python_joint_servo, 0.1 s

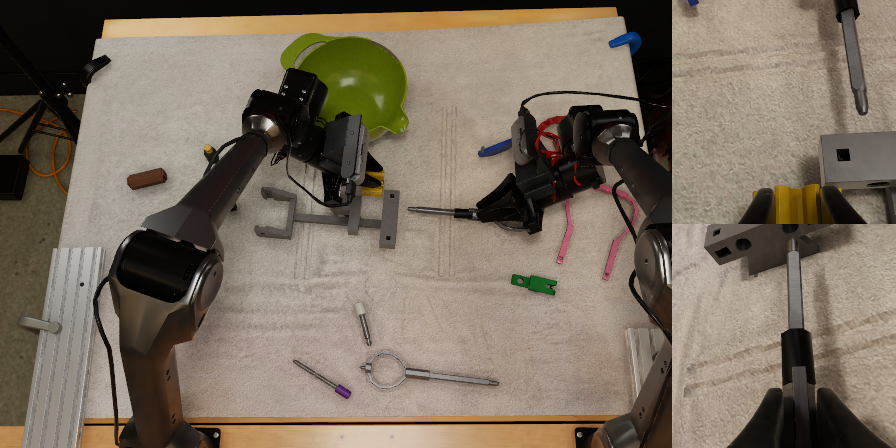R joints 2 118 -74 62 -55 -75, 353 -148 41, -13 82 -55, 91 -11 -39, 14. L joints -18 121 -89 51 43 72, 408 23 59, -8 -70 -71, -99 11 -1, 19. Camera -33 17 968, 37 6 -93, 0 -100 -7
right.servo_j([0.041, 2.061, -1.300, 1.088, -0.965, -1.306])
right.gripper.move(0.014)
left.servo_j([-0.320, 2.112, -1.554, 0.889, 0.754, 1.251])
left.gripper.move(0.019)

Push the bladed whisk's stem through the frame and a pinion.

right.gripper.move(0.000)
left.servo_j([-0.320, 2.112, -1.549, 0.890, 0.752, 1.249])
left.gripper.move(0.000)
